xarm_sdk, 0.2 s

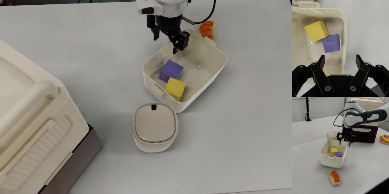R 569 156 169, 3 3 -100, -68 -73 -4, 78. Camera 1060 75 864, -40 2 -91, 0 100 2
arm.set_servo_cartesian([568.7, 156.1, 168.5, -177.6, 0.2, -42.9])
arm.set_gripper_position(743)

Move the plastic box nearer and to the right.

arm.set_servo_cartesian([562.8, 160.7, 166.1, -176.4, -0.1, -46.0])
arm.set_gripper_position(745)
